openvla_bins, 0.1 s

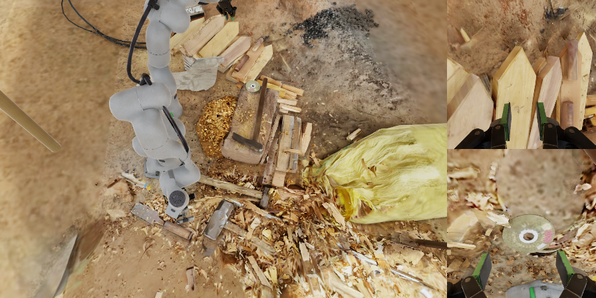R -220 273 1527, -8 20 98, -95 27 -13, 88. L 41 -827 1810, 29 35 89, 84 35 -41, 37. Camera 1524, 0 -45 -89

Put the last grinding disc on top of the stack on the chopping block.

128 128 129 129 128 129 255 128 128 128 128 128 128 106
